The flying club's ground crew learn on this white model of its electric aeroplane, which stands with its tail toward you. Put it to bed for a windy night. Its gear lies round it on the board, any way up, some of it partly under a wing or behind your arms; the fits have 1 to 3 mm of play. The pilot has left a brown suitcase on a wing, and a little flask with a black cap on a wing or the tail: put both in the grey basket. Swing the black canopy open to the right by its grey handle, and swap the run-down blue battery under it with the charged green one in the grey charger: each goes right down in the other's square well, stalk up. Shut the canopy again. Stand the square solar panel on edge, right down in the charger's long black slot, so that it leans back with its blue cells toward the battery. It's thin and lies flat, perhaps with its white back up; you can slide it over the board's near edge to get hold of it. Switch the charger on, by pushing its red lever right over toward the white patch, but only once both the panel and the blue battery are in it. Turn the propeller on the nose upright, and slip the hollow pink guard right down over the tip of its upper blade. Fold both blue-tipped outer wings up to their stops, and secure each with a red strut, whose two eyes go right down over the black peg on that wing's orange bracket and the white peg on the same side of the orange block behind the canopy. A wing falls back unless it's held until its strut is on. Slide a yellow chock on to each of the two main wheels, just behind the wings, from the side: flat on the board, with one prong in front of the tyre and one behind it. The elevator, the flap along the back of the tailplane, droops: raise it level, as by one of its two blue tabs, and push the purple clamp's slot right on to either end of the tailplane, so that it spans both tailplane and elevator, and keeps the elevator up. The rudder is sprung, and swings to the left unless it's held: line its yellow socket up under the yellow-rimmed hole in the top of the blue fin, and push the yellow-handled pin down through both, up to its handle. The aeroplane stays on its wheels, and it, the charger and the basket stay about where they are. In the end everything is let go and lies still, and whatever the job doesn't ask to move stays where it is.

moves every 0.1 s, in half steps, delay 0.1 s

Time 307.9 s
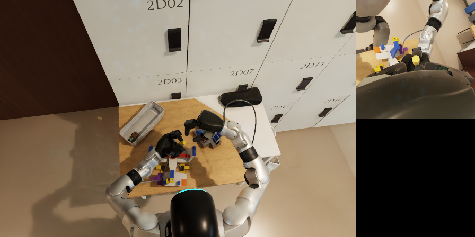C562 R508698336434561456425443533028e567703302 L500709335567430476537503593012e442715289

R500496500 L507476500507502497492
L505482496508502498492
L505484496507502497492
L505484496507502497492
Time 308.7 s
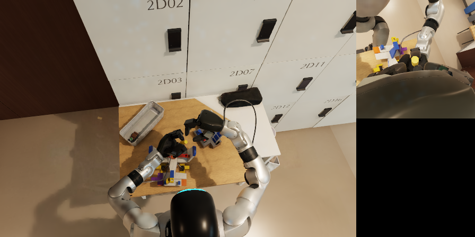C562 R508697336434561456425442532028e567703302 L501707335565429475537502593012e443718288

hold
hold
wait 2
R492508495501500498500
R485514490
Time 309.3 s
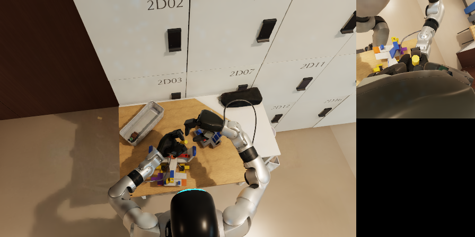C562 R508697336434561456425442532028e567703302 L501706335565429474537501593012e443717288

R484516492502498497500
R485522493
R487520494
R488520492
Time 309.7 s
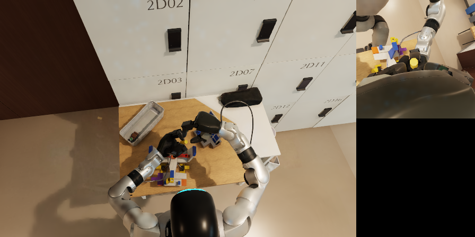C562 R506698335435562456425442531028e567704302 L501706335565429474537500593012e443717288

R490518493
R490518493
R490518493
R490520493
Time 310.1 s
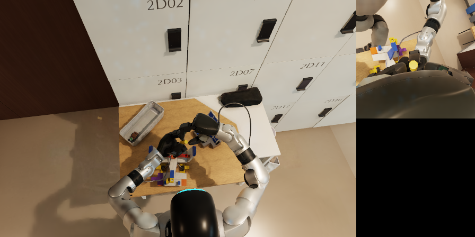C562 R504700334435562456425442530028e567704302 L501706335565429474537500593012e443717288

R493516496
R497512498
R498508499
R500508500
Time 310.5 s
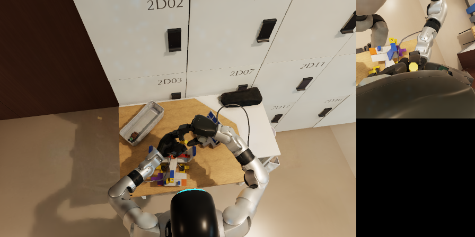C562 R503701333435562456425442530028e567705302 L501706335565429474537500593012e443717288

R500508500499502497470
R500508500499500497470
R501504498498500499481
R500502500500500500492
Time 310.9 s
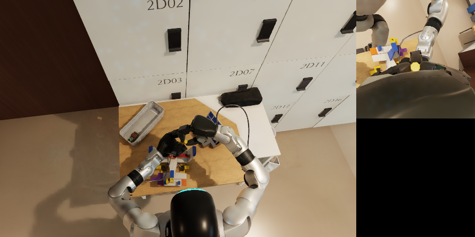C562 R503702333435562456424443531012e567705302 L501706335565429474537500593012e443717288

R500502500500500500492
R500502500500500500492
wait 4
L502500501499500502523
L502500501499500502523
L502500501500500500516
L499500502500498500511
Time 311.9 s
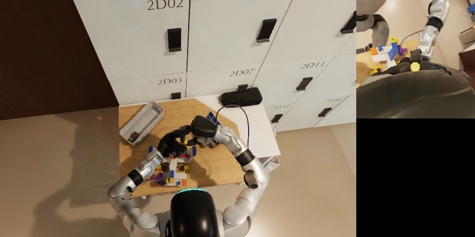C562 R503702333435563456424443531012e567705302 L501706335565429474538501593019e443717288

L497500501500498500508
L497500501500498500506
L497500501500500500505
L499502502500500500505
